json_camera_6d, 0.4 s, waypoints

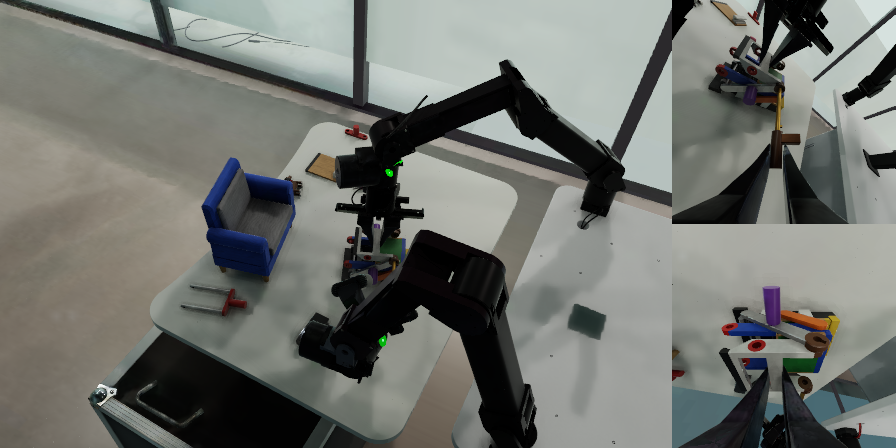R 83 36 1218, -2 79 62, 99 8 -7, 14. L 98 155 1117, 39 -35 85, 80 -33 -51, 14. Camera 1024, 0 -66 -75
{"right": {"position": [0.083, 0.036, 1.218], "rotation": [0.106, -0.614, 0.782, 0.994, 0.080, -0.072], "gripper": 0.014}, "left": {"position": [0.098, 0.155, 1.117], "rotation": [-0.459, -0.875, -0.154, 0.797, -0.329, -0.506], "gripper": 0.014}}

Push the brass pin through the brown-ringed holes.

{"right": {"position": [0.085, 0.037, 1.219], "rotation": [0.107, -0.616, 0.781, 0.994, 0.077, -0.075], "gripper": 0.000}, "left": {"position": [0.099, 0.153, 1.118], "rotation": [-0.465, -0.873, -0.148, 0.797, -0.340, -0.499], "gripper": 0.000}}
